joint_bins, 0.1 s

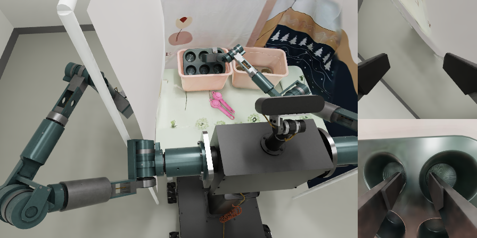R joints -31 112 65 -37 -12 55 37, 750 23 167, 73 10 -67, 6 -100 -7, 40. L joints 71 -51 81 115 -141 -78 -158, 258 488 413, 29 0 -96, -67 -71 -21, 80. Camera -241 294 1157, 50 -4 -87, -7 -100 0

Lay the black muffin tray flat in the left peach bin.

129 130 135 147 124 113 128 0 128 128 128 128 128 128 128 255
